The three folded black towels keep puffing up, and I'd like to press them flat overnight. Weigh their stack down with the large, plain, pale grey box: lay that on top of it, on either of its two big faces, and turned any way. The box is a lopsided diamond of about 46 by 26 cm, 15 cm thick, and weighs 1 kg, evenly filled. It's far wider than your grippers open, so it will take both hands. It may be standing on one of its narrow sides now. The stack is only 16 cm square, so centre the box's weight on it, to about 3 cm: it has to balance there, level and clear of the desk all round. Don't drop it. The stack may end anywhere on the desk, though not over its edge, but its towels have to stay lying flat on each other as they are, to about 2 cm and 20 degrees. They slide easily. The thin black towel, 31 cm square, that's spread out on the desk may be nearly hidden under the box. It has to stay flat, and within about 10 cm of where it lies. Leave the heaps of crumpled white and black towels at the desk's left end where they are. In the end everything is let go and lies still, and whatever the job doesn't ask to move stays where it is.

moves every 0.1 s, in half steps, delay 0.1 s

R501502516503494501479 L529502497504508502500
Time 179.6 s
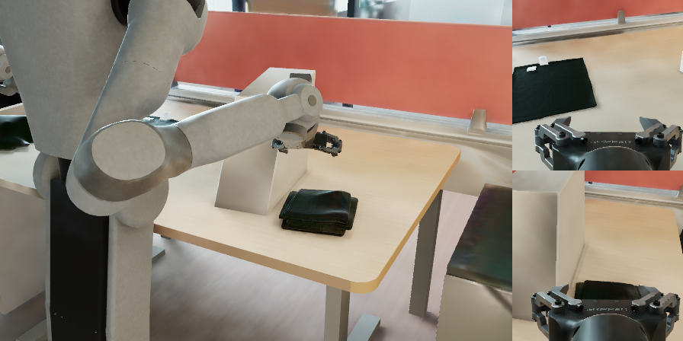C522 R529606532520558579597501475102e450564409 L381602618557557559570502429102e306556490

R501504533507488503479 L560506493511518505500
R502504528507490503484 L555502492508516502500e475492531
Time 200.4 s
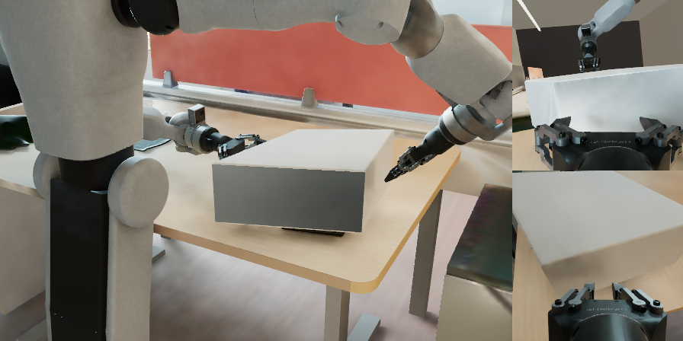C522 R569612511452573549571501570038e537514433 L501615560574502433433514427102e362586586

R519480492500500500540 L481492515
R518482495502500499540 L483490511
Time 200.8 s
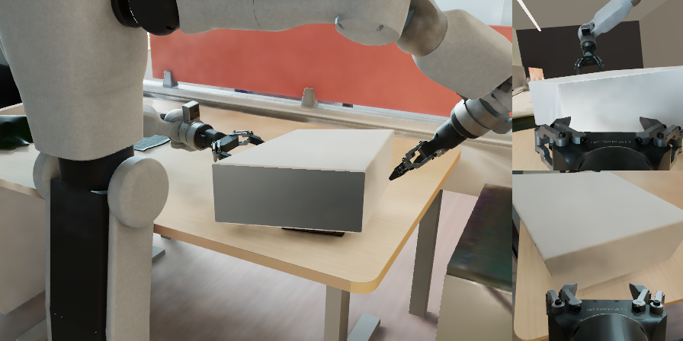C522 R573609509452573548571500570094e537514433 L497614563574502433433514427102e359584587

R508490497500500500511 L490494507
R508490497 L492494506
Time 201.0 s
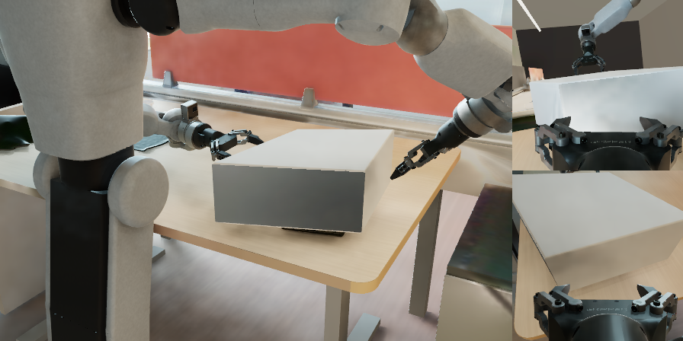C522 R573608509452573548571501570102e537514433 L496613563574502433433514427102e358584588

R511490498 L492494506
R508492497 L490494507
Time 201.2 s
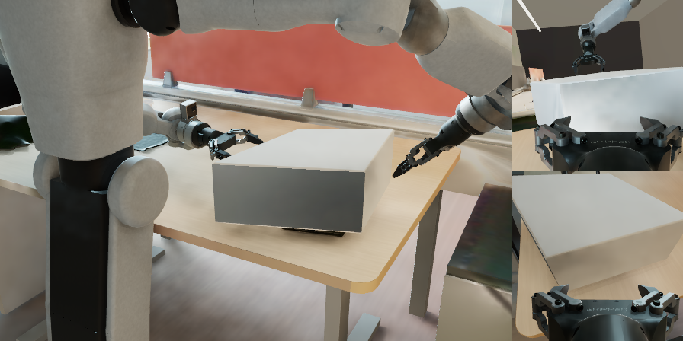C522 R574607508452573548571501570102e537514433 L496613564574502433433514427102e358584588

R504494499 L493494504
R502498503 L498496501
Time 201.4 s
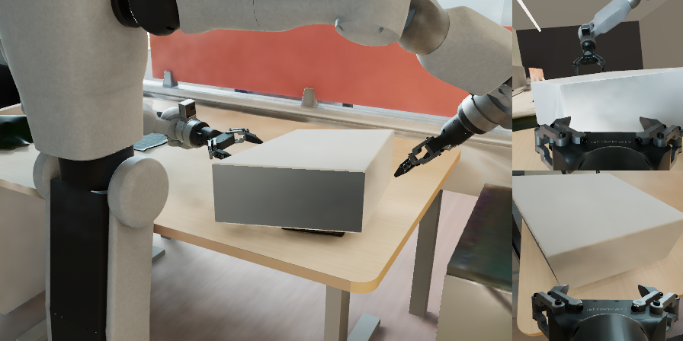C522 R575607508452573548571501570102e537514433 L495613565574502433434514427102e357584588

L499496498
hold
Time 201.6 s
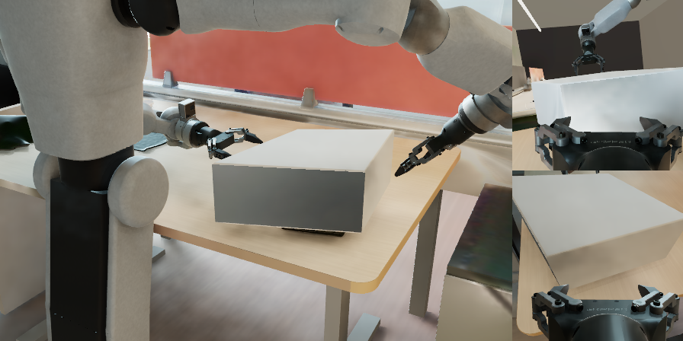C522 R575607508452573548571500570102e537514433 L495613565574502433433514427102e357584588

hold
hold
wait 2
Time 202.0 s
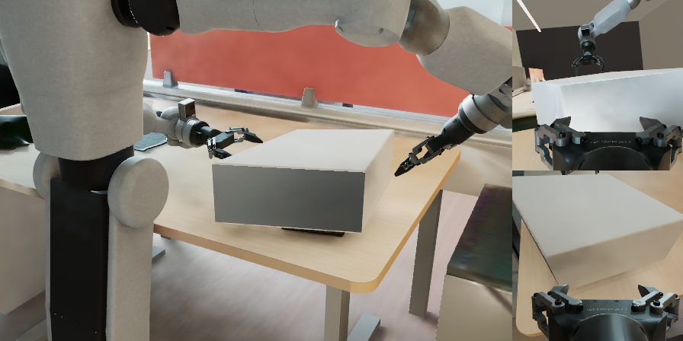C522 R575607508452573548571500570102e537515433 L495613565574502433433514427102e357584588

hold
hold
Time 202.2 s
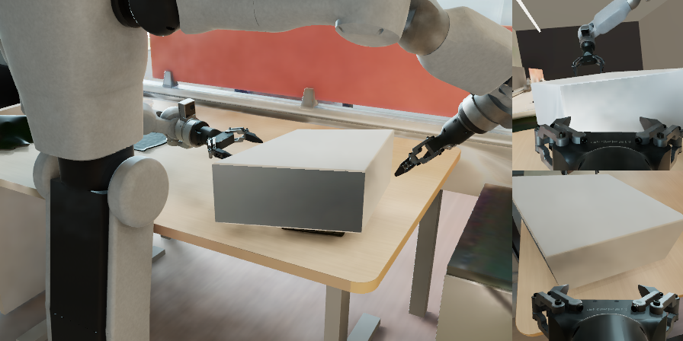C522 R575607508452573548571500570102e537515434 L495613565574502433433514427102e357584588

hold
hold
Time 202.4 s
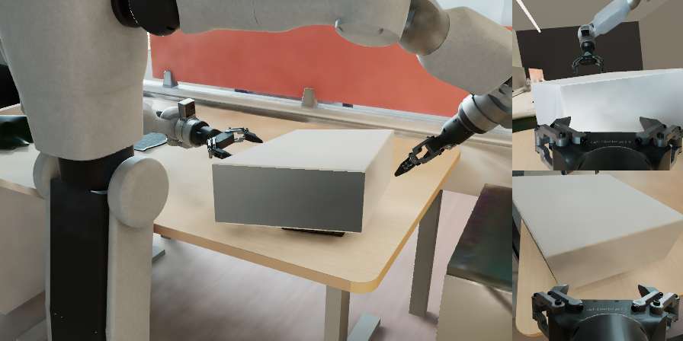C522 R575607508452573548571500570102e537515434 L495612565574502433433514427102e357584588

hold
hold
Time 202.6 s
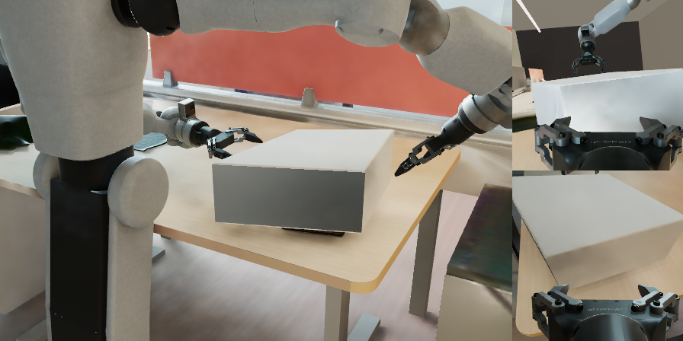C522 R575607508452573548571500570102e537515434 L495612565574502433433514427102e357584588

hold
hold
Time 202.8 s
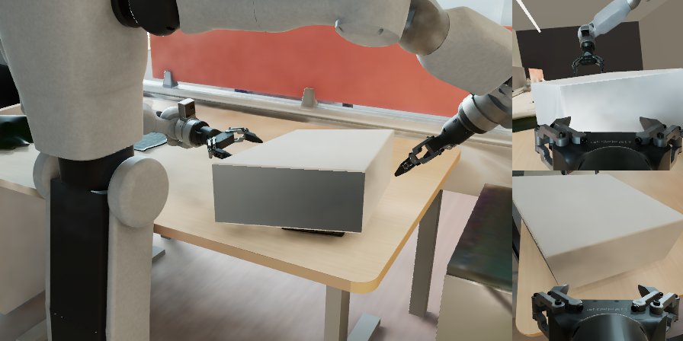C522 R575607508452573548571500570102e537515434 L495612565574502433433514427102e357584588

hold
hold
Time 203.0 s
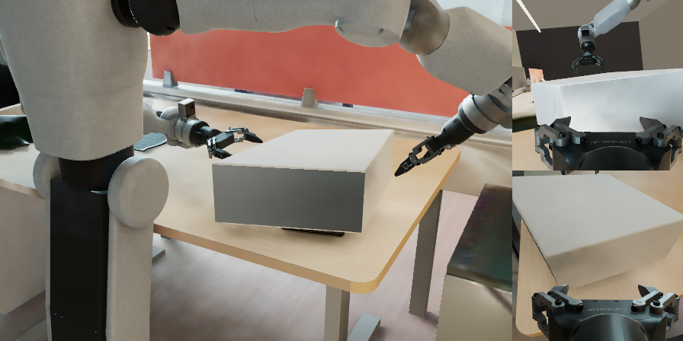C522 R575607508452573548571500570102e537515434 L495613565574502433433514427102e357584588

done
